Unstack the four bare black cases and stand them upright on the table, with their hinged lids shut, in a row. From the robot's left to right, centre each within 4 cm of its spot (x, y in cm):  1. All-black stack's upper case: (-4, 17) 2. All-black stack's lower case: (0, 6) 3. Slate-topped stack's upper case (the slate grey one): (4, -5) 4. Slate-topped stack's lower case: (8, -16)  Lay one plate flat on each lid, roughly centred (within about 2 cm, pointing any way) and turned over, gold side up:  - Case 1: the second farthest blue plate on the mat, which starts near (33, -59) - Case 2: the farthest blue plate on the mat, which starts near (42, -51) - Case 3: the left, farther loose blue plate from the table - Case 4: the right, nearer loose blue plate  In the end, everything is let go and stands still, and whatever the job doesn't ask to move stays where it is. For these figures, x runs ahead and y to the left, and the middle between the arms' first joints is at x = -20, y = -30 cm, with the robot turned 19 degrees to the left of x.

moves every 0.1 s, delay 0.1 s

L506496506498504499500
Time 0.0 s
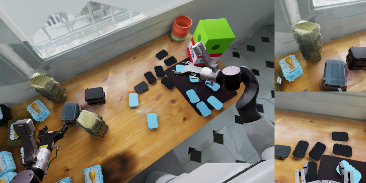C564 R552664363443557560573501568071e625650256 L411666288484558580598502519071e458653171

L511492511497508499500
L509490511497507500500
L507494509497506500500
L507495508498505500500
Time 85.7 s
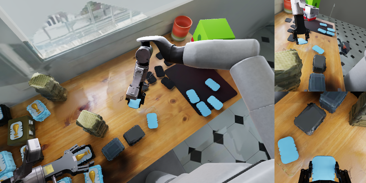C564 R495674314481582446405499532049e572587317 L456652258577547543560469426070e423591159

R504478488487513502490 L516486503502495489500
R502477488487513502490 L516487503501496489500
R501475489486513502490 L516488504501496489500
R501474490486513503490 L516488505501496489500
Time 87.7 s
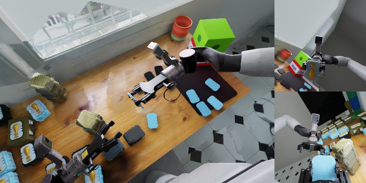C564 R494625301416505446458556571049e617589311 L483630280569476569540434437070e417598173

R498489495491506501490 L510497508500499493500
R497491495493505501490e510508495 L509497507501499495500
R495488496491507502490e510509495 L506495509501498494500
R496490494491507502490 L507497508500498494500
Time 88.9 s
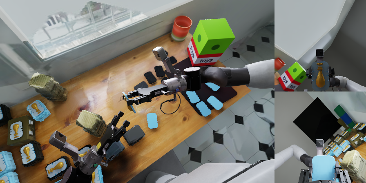C564 R489618297407491464469571563049e623593308 L488627287559463572532429438070e417606183

hold
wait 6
L505497507
L508494512
L509492511
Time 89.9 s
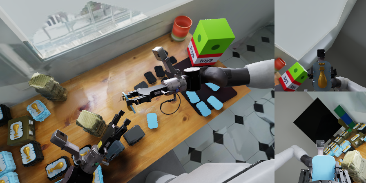C564 R489618297407491465469572562049e623593308 L489627288558464573532428438070e417606184

L507493509
L505495506
L504496505501501500500
L504497505
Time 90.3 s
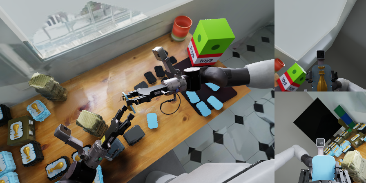C564 R489618297407491465469572562049e623593308 L492624292559463572531428438070e416608187

L504497506
L503497506
L503497506
L503497505
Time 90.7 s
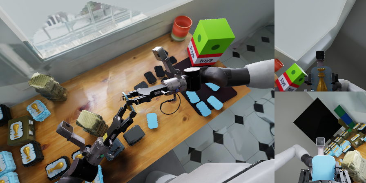C564 R489618297407491465469572562049e623593308 L494624294559463572531428438070e416608189

L501498503501500500460
L500499501501500500460
L499500500501500500470
L500500500500500500480
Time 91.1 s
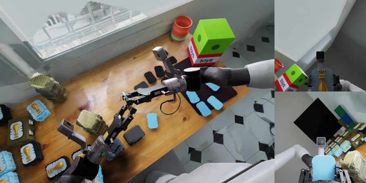C564 R489618297407490464469572562049e623593308 L494623295559463572531428437050e417609190

L500500500500500500480
L500500500500500500480
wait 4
R500500500500500500522
R500500500500500500522
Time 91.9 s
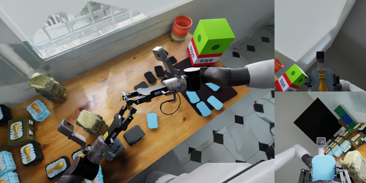C564 R489618297407490465469572562052e623593308 L494623295559463572531428438050e417609190

R500500500500500500517
hold
hold
hold
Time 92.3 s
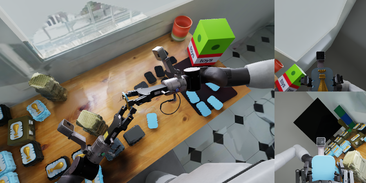C564 R489618297407490465469572562069e624593308 L494623295559463572531428438050e416608188

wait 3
R511501504501499500500 L495504492500501503490
R521502507 L490508485499502505490
R522508507507495500500 L486514480498503511490
R520513502513489500500 L488517476497504517490
R516516501515488499500 L487518477497504518490
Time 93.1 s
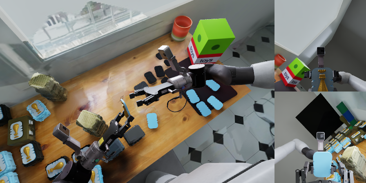C564 R497620298410493457464567565069e626592306 L491628288566472569536431437050e416604183

R513517500516489499500 L488518478496504518490
R512518498515488499500 L489519478496505518490
R511518498515488499500 L489519479497505518490
R510519498515488499500e492503505 L489520480497504518490
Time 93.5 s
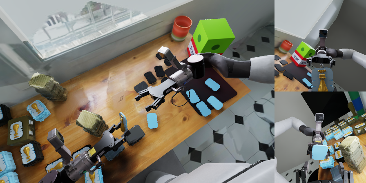C564 R503629296420508440451550571069e623591308 L487637277577498563550441437050e418596170

R509519497515488500500e492504505 L489520481496504518490
R508519497515489500500 L489521483496505518490
R507519498515488500500 L489521485497505518490
R506519499515488500500 L489522487497505518490
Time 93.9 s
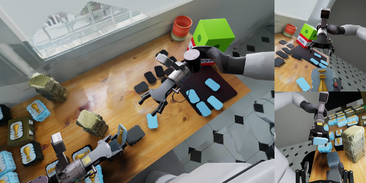C564 R508638295432523430439534571069e619591311 L484647269580522556559451435050e421593164

R505520499515488500500 L489522488497504518490
R505520500515487500500 L489521491497504518490
R504521501515487500500 L489521492496505518490
R503521502515487500500 L489520495497505518490
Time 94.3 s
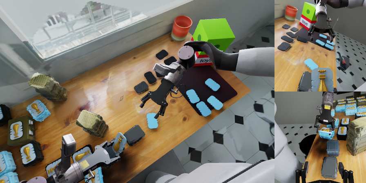C564 R510646295444537426428521566069e614590313 L480656264576543549565463434050e422592161

R503520503515487500500 L489520496497505518490
R503520504514487500500 L491519498497506517490
R503520505514487499500 L491518500497506517490
R502520506514486499500 L491517501497506518490
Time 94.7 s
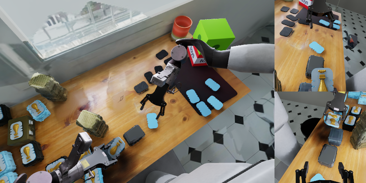C564 R512655296458554427416508554069e606589315 L476665262565564540567476430050e421592163

R502519507513485500500 L492517502497506518490
R503519508513485499500 L492516503497506518490
R504519509513486499500e476488504 L492517504497506517490
R504518510512485499500e475486503 L494517504498506516490
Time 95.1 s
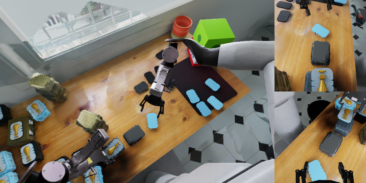C564 R513664299474568431407500536069e598588317 L471674262548582532566490425050e418594169

R505518512513485498500 L495518504498506516490e495513521
R505518511513485498500 L499517502498504510490e497513516
R504516509512486499500 L504516500499502503490
R502509505507491499500e483487499 L500511499
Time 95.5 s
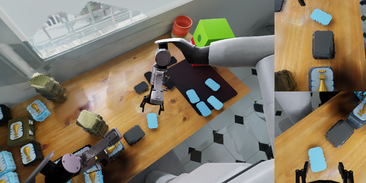C564 R516671304490580441401498514069e589584318 L470680263534590527561500421050e416597176

R502507505506492499500e483485498 L499505500
R503509508508491499500 L499502501
R502509506507492499500 L498501501
R502506503505494499500
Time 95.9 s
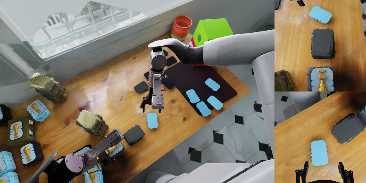C564 R517676306499586450400499500069e583580318 L470682263534590526561500421050e416598177

R501505502504495500500
R501506502504494500500e491492498
R502507501505494500500e490492498
R502506502506494499500
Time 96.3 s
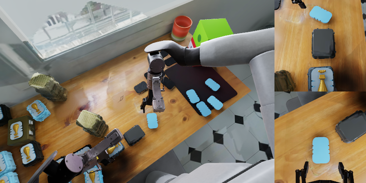C564 R517679307502589455400499492069e581579317 L470682263534590526561500421050e416598177

R501503501503496499500
R500501500
hold
hold
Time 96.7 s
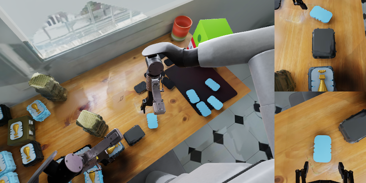C564 R518680307504591458401500489069e579578317 L470682263534590526561500421050e416598177

hold
R501509497 L500500500500500500522
R501518493 L500500500500500500522
R502522490 L500500500500500500518
R502522489 L500500500500500500505
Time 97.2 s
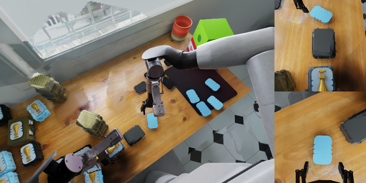C564 R518684306504591458401500489069e578580317 L470682263534590526561500421068e416598177

R501519491 L500495500
R501515492e503515502 L500490500
R501510495e505513502 L501486500501498496500
R500506495 L502485499502497492500
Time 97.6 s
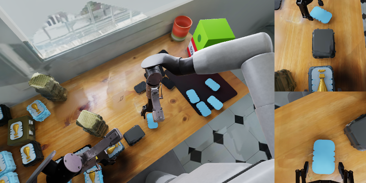C564 R518691303505591458401500488069e578584318 L470680263535590526562499421070e417597176

R499503497 L501484498502496490500
R499502498 L500484498502496489500
R499501499500500500460 L499485499502496490500
R499500499500500500460 L499486498502496490500
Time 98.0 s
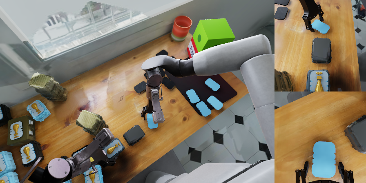C564 R519692302505591458401500489057e578586318 L471673262548582531565491424070e418594169

R499500499500500501471 L501485498502496489500
R499500499500500501479 L500485498502495489500
R499491499498502500479 L500485498502495490500
R499483499497504500479 L500486498501496490500
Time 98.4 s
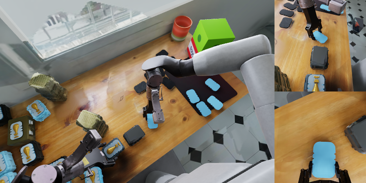C564 R519692302505590457401500490049e579586318 L472667261558572537567483428070e421592164

R496478499492508502490 L501485499501496489500
R495478497488512502490 L501485499502496489500
R495480497487514502490 L501485499502496490500
R495480495487514502490 L502486499502496490500
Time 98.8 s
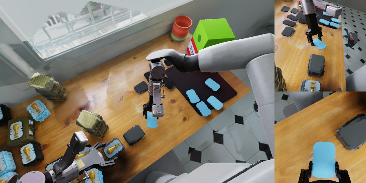C564 R517683300495582444400498505049e584585318 L473660261567561542567474430070e422591160

R495480495487514502490 L503485500502496489500
R495480496487514502490 L502485501501496489500
R495480495487514502490 L502485503501496490500
R495480495487514502490e514498499 L503485503502496490500
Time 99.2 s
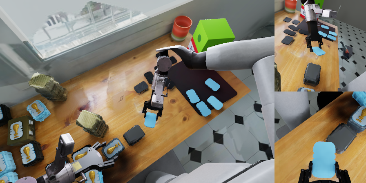C564 R515674298480570431403498526049e591587318 L475653262574549547566465433070e423590158

R496479495486514502490e514498499 L504485504502496489500
R497479496487513501490 L504485505502496489500
R497479496487513501490 L504485507502496489500
R496479495486513501490 L505486508502496489500
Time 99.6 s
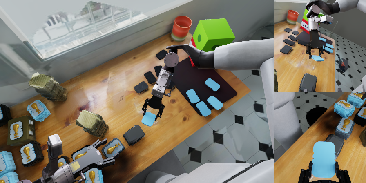C564 R513665296464555424411503545049e597587317 L477646264577535553563457435070e424590158

R496479496486513501490 L505487510502497489500
R496478497486513501490 L506487510502497489500
R496477498485513502490 L505487511502497489500
R496477498485513502490 L505487512502496489500
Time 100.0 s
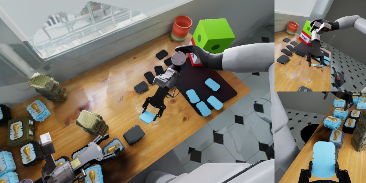C564 R511656295448537423421513559049e605588316 L478640269579520558559450437070e422591160

R496479498485513501490 L505488512502496489500
R495478498485512501490 L505489512502497489500
R495478499485512501490 L504490513502497489500
R494478499485512502490 L504490513502497489500
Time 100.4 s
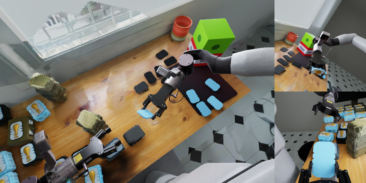C564 R509647294434520428432526569049e612590314 L480634274578505563554443438070e421593163

R493479499485512502490 L505490513502497489500
R493480498485512501490 L505490513502497489500
R492480498485512501490 L505490513502497489500
R492480498485511502490 L505490513502497489500
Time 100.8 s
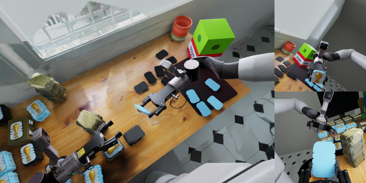C564 R506640294423506437443538573049e618591311 L481630279574492566548438438070e419595168

R491481497485511502490 L505491513502497489500
R490481497485512501490e515509491 L505491513502497489500
R490481497484512502490e514510491 L505491513502497489500e499516511
R489481498484511502490 L505491513502497489500e500517511
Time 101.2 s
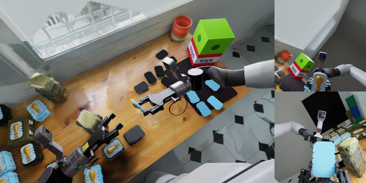C564 R501631294412490454457555571049e623594308 L483625285568477569540433438070e418600174

R494490497491506501490 L503495508501498493500
R494491497493505501490 L503497506501499495500
R491490499491507501490 L502495508501498494500
R492489497492506501490 L503495507501499494500
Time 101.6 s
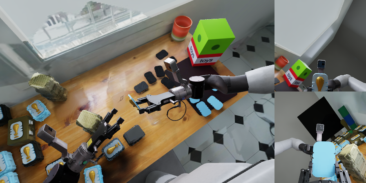C564 R498627294408484464462563568049e625595307 L483623288564470571536430438070e417604176

R495492497494504501490 L502496505501499496500
R495494498496504501490 L502497504
R494496499496503501490 L502498503500499497500
R494495498496503501490 L502498504500499497500
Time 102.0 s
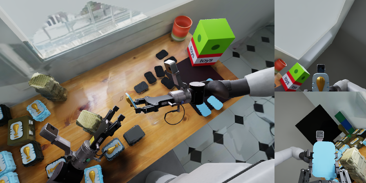C564 R495625293406480472466569565049e625596307 L484622290561466572533429438070e417606179

R493495498496503500490 L503498503500500497500
R493495497496503501490 L502497503501499497500
R496496498497502501490 L501498503
R498498498
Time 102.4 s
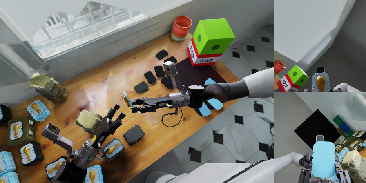C564 R493623293405478477469572563049e624597307 L485621291559463572532429438070e417607180

hold
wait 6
L504497506
L507495512499500500500
L509493512
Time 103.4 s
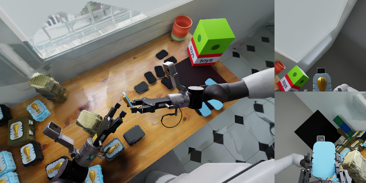C564 R493623292405478478469572562049e624597307 L486621294558464573532428438070e417608182

L508494510
L505496505
L504496504
L504497505
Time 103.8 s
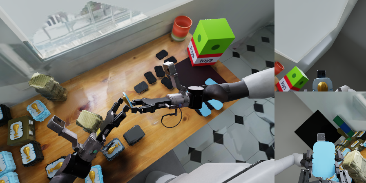C564 R493623292405478478469572562049e624597307 L488619297559464572531428438070e417609185

L505496506
L504496505500501499500
L504496505
L504497505
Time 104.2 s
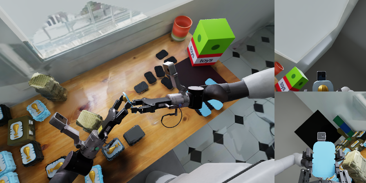C564 R493623292405478478469572562049e624597307 L490618299559463572530427438070e417610187

L502498503500500500460
L500499501500500500460
L500500500500500500470
L500500500500500500480
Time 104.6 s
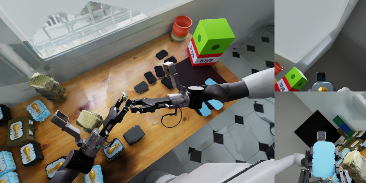C564 R493623293405478478469572562049e624597307 L491618300559463572530427438049e417611188

L500500500500500500480
L500500500500500500480
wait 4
R500500500500500500522
R500500500500500500522
